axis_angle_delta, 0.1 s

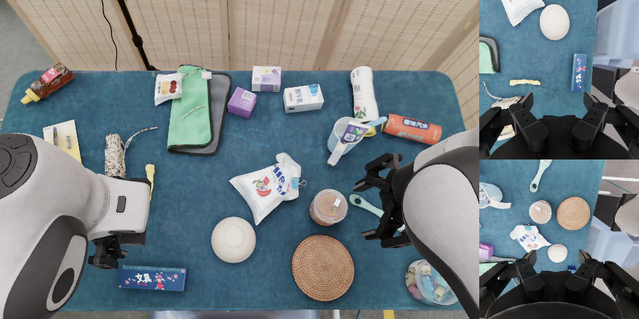R 345 -250 300, -4 28 -96, -100 -2 3, 73. L 329 175 261, 0 1 -100, -100 2 0, 83. Camera 233 -33 834, 37 0 -93, -1 -100 0

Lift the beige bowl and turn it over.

right position: 1.1 0.0 -1.1; rotation: 0.99 0.11 0.08 12.0; gripper: 6.1
left position: 0.4 -5.0 -3.7; rotation: -0.44 -0.39 0.81 0.7; gripper: 7.7
